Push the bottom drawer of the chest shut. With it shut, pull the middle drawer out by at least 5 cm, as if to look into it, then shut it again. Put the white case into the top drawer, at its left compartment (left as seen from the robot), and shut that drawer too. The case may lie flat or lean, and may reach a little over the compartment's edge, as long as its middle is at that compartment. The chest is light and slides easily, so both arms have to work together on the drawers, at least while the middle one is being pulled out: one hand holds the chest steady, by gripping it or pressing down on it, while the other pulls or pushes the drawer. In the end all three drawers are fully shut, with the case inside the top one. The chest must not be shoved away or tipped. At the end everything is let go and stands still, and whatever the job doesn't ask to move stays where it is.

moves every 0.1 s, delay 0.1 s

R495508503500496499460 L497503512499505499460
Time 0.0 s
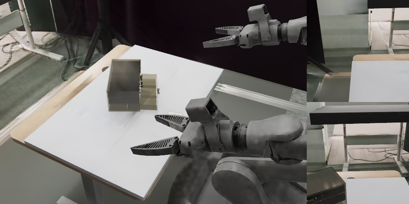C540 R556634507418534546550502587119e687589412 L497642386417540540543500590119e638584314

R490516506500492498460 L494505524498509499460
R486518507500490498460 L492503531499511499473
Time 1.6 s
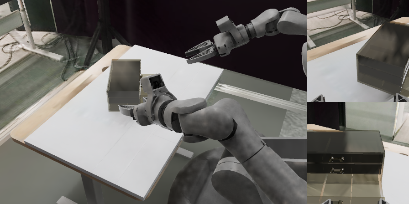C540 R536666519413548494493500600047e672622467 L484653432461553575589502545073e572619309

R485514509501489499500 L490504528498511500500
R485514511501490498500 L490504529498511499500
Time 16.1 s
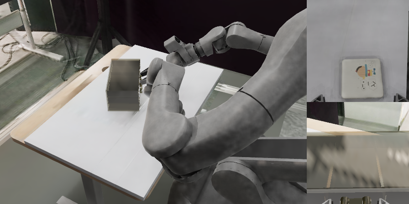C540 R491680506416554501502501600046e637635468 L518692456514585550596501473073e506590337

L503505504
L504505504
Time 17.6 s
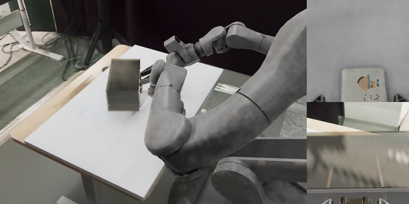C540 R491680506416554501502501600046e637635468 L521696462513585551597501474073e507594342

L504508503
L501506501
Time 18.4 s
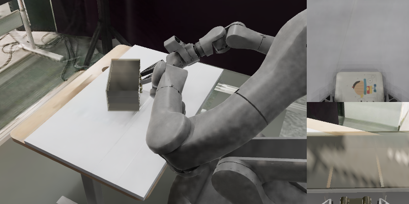C540 R491680506416554501502501600046e637635468 L521698463513585551597501474053e507595343

L501492498500500500506
L500483498
L494471504498498500500
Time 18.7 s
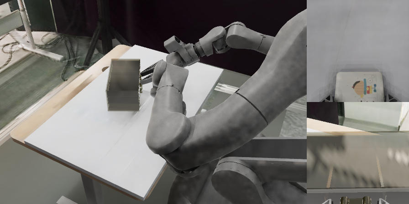C540 R491680506416554501502501600046e637635468 L522696462513585551597501474053e507594343

L489465507496496501500
L486458513494494502500
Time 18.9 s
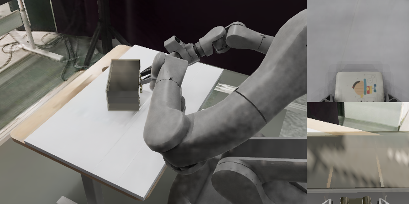C540 R491680506416554501502501600046e637635468 L519689463511587548597500478053e505593346

L485455514492493501500
L484454516491493501500
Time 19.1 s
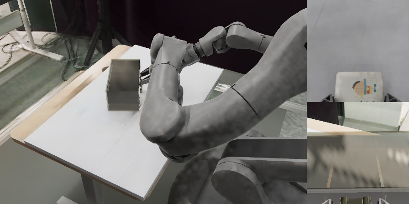C540 R491680506416554501502501600046e637635468 L516680465508590543599499483053e503590352

L482455517491492502500
L465449522491490505500e478418553
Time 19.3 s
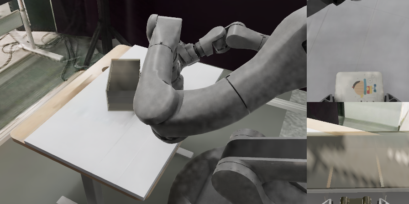C540 R491680506416554501502501600046e637635468 L517676466508592538599497486053e500583359

L456444527490488506500e486413559
L457452530493490505500e495429551
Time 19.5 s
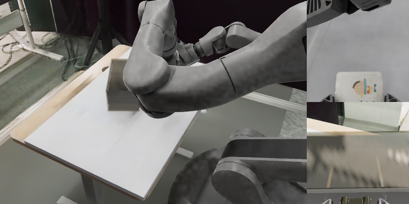C540 R491680506416554501502501600046e637635468 L512669468505595530600497493053e497570369

L464464528497493505500e502450537
L480480520499497503500
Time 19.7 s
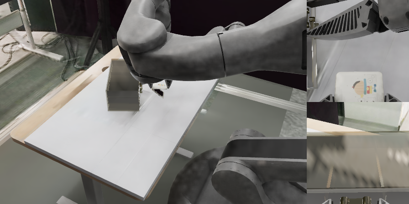C540 R491680506416554501502501600046e637635468 L504662473500596527600500498053e496560376

L489489513499498501500
L492493509
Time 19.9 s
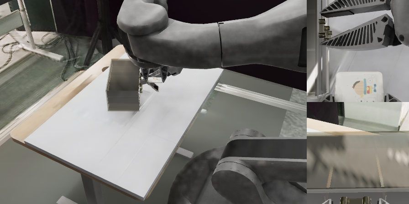C540 R491680506416554501502501600046e637635468 L502660475499597526600501500053e497556380

L495495506499499500500e504478511
L495496505e504474511
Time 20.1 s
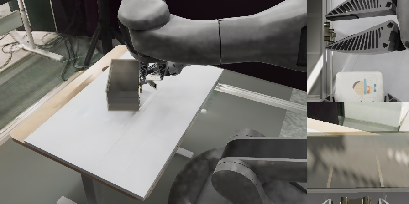C540 R491680506416554501502501600046e637635468 L501661474499597523600501500053e498553382

L493489512501498501500
L495491510
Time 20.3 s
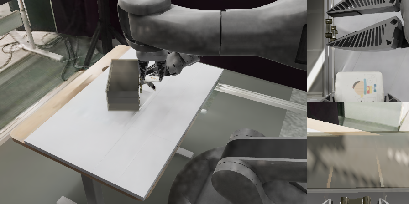C540 R491680506416554501502501600046e637635468 L500659476498597524600501501053e498550384

L497495507500499500500
L498497504e506480509
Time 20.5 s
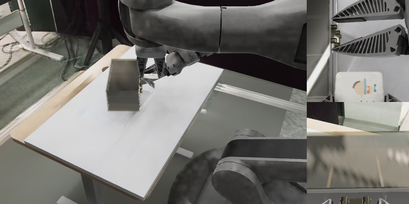C540 R491680506416554501502501600046e637635468 L499658478498597524600501502053e499548385

L498498502e505481507
L497490509
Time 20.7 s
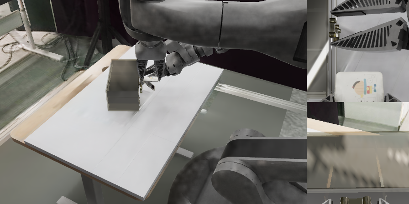C540 R491680506416554501502501600046e637635468 L498659477498597523600502502053e500545386

L502495505
L503498503
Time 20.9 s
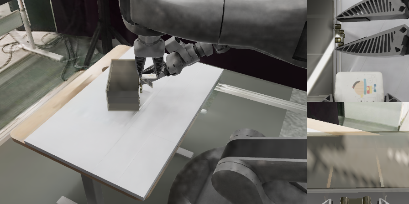C540 R491680506416554501502501600046e637635468 L498658477497597523600502502053e500544387

L503498503
L502499503
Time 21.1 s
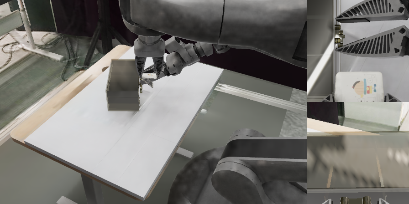C540 R491680506416554501502501600046e637635468 L498658478498597523600502502053e500544387

L502499502
hold
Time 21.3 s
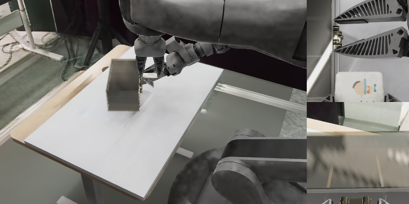C540 R491680506416554501502501600046e637635468 L499658478498597524600501502053e500544387

hold
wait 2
R500500500500500500481
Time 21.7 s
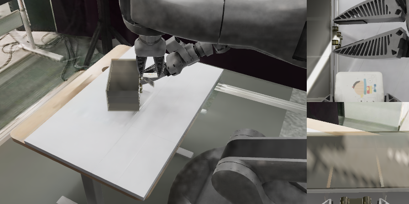C540 R491680506416554501502501600046e637635468 L499658478498597524600501502053e500544387

R500500500500500500481
R500500500500500500491
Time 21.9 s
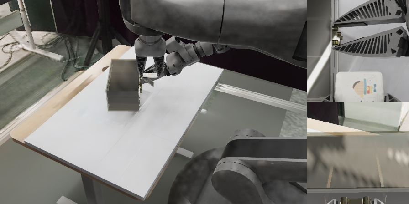C540 R491680506416554501502501600033e637635468 L499658478498597524600501502053e500544387

R500500500500500500494
R500500500500500500494
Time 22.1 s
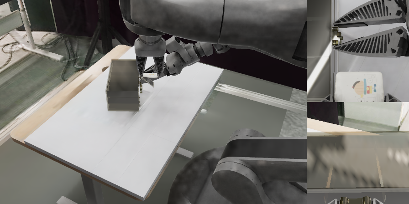C540 R492680506416554501502501600033e638635467 L499658478498597524600501502053e500544387

R500500500500500500494
R512501500500500500504
R523501500
R529501500
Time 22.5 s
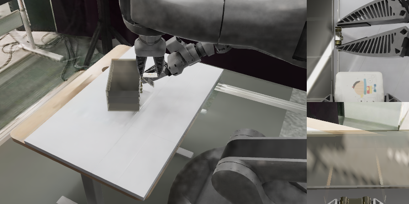C540 R495680506416554501502501600033e641635467 L499658478498597524600501502053e500544387

R530501499
R528502499
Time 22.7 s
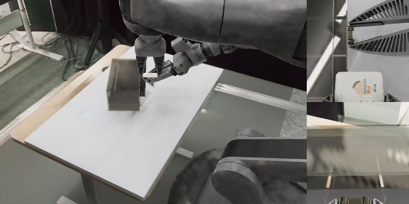C540 R501680506416554501503501600033e646634466 L499658478498597524600501502053e500544387

R524502498
R520502498
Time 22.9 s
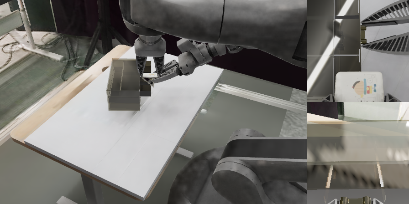C540 R506680507416554501503501600033e650633465 L499658478498597524600501502053e500544387

R512501498
R510501499
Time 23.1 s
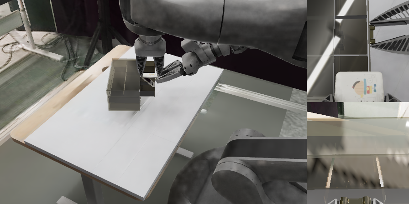C540 R508680506416554502503501600033e652632464 L499658478498597524600501502053e500544387

R510501499
R510502499
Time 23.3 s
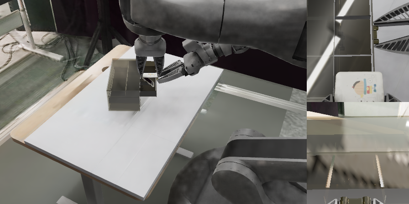C540 R510680506416554501502501600033e654631464 L499658478498597524600501502053e500544387

R509502499
R508501499
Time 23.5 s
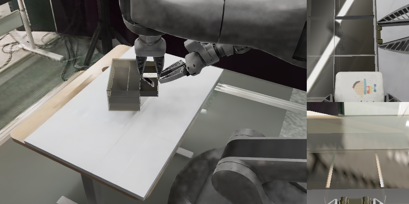C540 R511680506416554501502501600033e655631464 L499658478498597524600501502053e500544387

R508501499
R508501499
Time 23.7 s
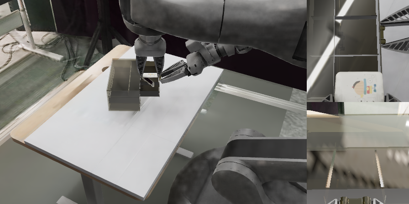C540 R512680506416554501502501600033e656631463 L499658478498597524600501502053e500544387

R508502499
R505502499
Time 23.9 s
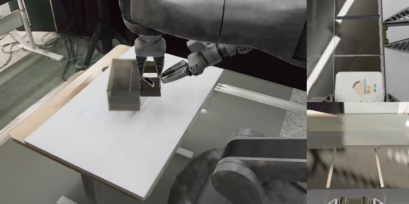C540 R514680506416554502502501600033e657630463 L499658478498597524600501502053e500544387

R503501499
R502501499
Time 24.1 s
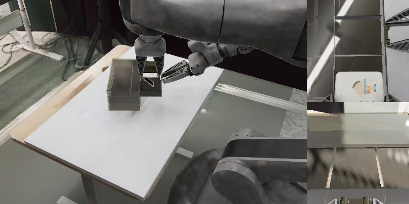C540 R514680506416553501502501600033e658630463 L499658478498597524600501502053e500544387

R502501500
R502501500
R502501500
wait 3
L503508509497499500500
L507515519494499500500
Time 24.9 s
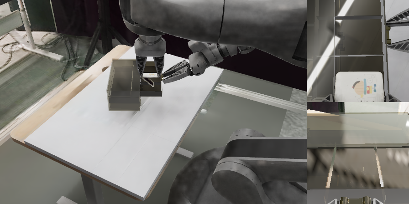C540 R514680506416554501502501600033e658630463 L498658480498597523600502503053e502544391

L509522515493501500500
L504523510493501500500e529497542
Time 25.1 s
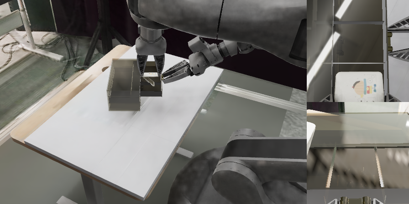C540 R514680506416554501502501600033e658630463 L500662484498598519600501503053e506544399

L500523503494500500500e525496532
L494515507
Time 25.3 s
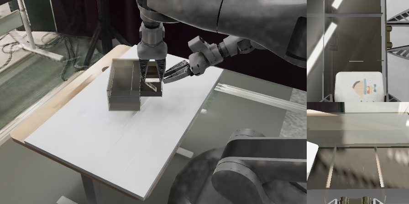C540 R514680506416554501502501600033e658630463 L500667484499599514600500504053e510545405

L496517502
L499519499e507505509
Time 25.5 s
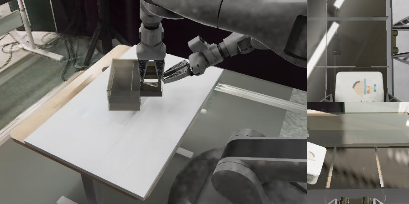C540 R514680506416554501502501600033e658630463 L499670485498599514600501503053e512545408

L500516498e508502509
L501508502
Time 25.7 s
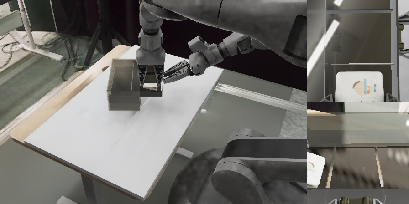C540 R514680506416554501502501600033e658630463 L499674484498599513600502503053e513546409

L501504501499501500514
L501503499499500500507
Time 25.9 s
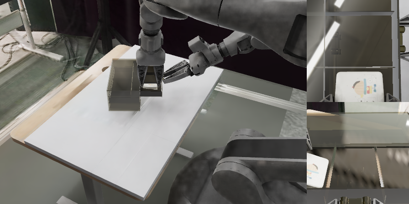C540 R514680506416554501502501600033e658630463 L499675485498599514600501503057e514546410

L499502498
L500502496
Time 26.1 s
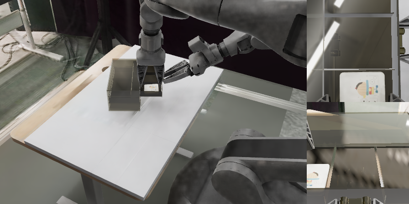C540 R514680506416554501502501600033e658630463 L499675486497599513600502503060e515546410

L501502496
L502502497
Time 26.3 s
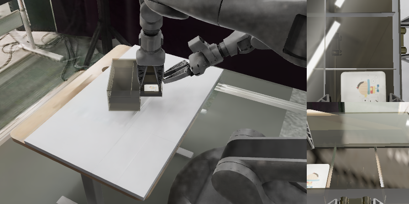C540 R514680506416554501502501600033e658630463 L499675485497599513600502503060e515546410

L500489498
L498476499
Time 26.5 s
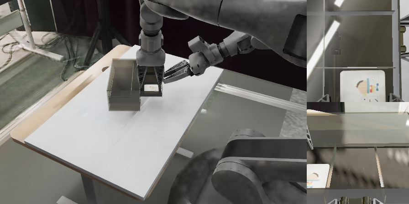C540 R514680506416554501502501600033e658630463 L499674485498599513600502503060e514545410

L491476503508500500500
L486482504516499501500
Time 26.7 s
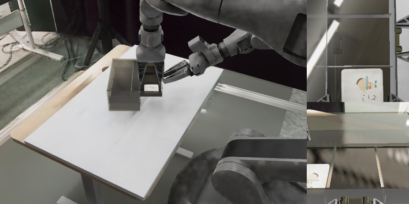C540 R514680506416554501502501600033e658630463 L499669486498599517600502502060e511543404

L479488503520497501500
L478490503520497500500
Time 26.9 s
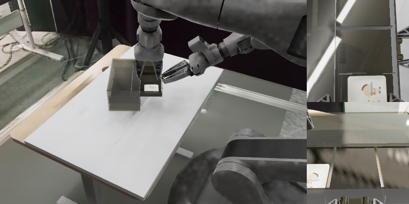C540 R514680506416554501502501600033e658630463 L496666487497595530600502504060e503542393

L477494504520497501513
L477496506520496501513
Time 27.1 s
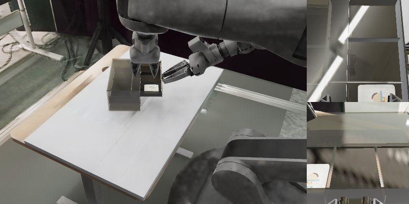C540 R514680506416554501502501600033e658630463 L491665488495590544600503506065e498545381

L479500506519497500507
L480503505519497501500
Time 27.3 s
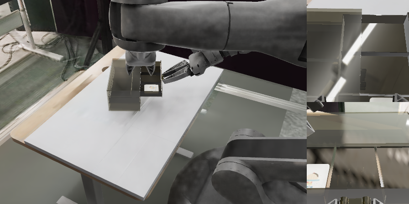C540 R514680506416554501502501600033e658630463 L486664490493583556600503508071e495549372

L482505505519497500500
L483506505519497500500
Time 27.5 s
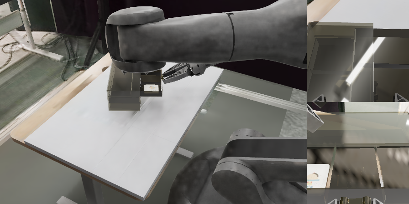C540 R514680506416554501502501600033e658630463 L481664492491572569599502511071e494556363

L482507505519497500500
L484508505519498500500e505543478
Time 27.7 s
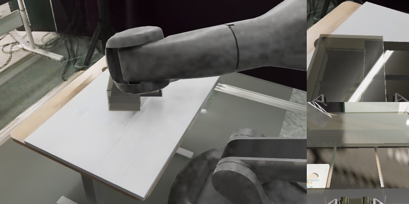C540 R514680506416554501502501600033e658630463 L479665493490564576599502512071e495561359

L484511503518498500500e507543485
L488515501515498499500
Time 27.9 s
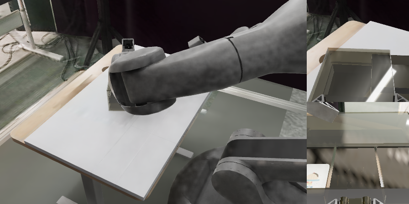C540 R514680506416554501502501600033e658630463 L475666495488553584599501513071e496569356

L494511500508499500500
L499510500
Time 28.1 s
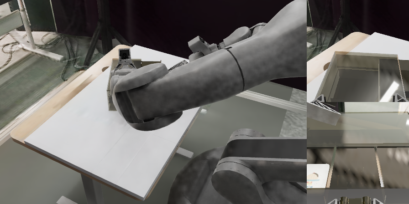C540 R514680506416554501502501600033e658630463 L473669494487547587599499515071e497574356

L500508502
L499508501
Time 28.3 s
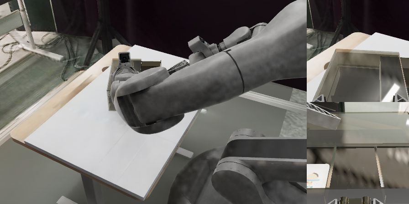C540 R514680506416554501502501600033e658630463 L473670494487547587599499515071e497576356

L500506501
L500505501
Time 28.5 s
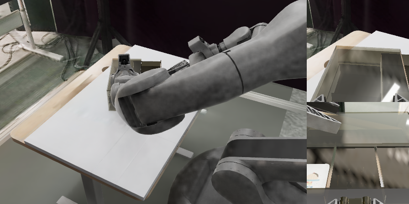C540 R514680506416554501502501600033e658630463 L473672494487547587599499515071e497577357

L501503501
L501503501
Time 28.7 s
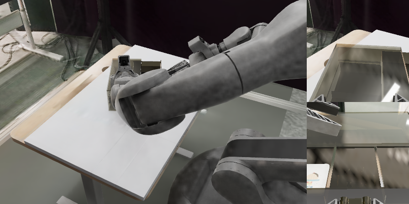C540 R514680506416554501502501600033e658630463 L473673494487547587599499515071e497578358

L501504501
L501506501
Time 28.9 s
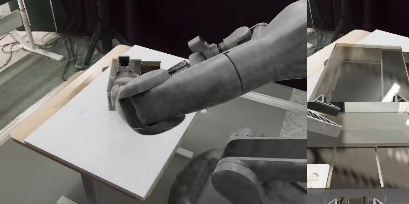C540 R514680506416554501502501600033e658630463 L473673495487546588599499515071e498578358

L501505500
L502504499
